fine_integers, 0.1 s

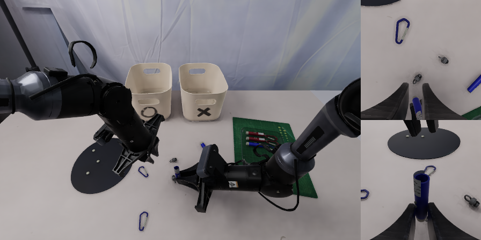R 234 -6 58, 25 86 -44, 96 -29 -3, 12. L 262 75 118, 17 -21 -96, 82 -51 26, 14. Camera -9 1 493, 74 -1 -68, -1 -100 0
23403,-648,5823,-17982,-13043,-11034,1200,26216,7542,11838,25163,13815,685,1420

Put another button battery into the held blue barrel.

22026,-3567,4197,-18915,-13106,-10768,0,26472,8459,12034,25881,11091,2682,1340
